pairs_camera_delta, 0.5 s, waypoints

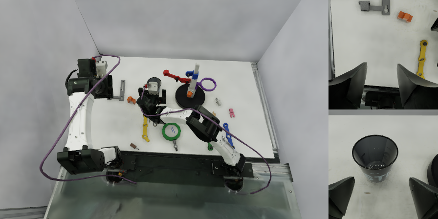R -55 -102 1001, 12 -79 61, 99 9 -8, 94. L -280 -72 808, -2 -12 99, 100 -3 2, 50. Camera 930, 0 -47 -88

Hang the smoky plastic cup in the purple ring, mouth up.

R: position x=-15 y=-2 z=+3 rotation rx=+2.3 ry=-0.5 rz=+1.5 grip=+1 | L: position x=+0 y=+0 z=+0 rotation rx=-0.1 ry=-0.1 rz=+0.0 grip=+1
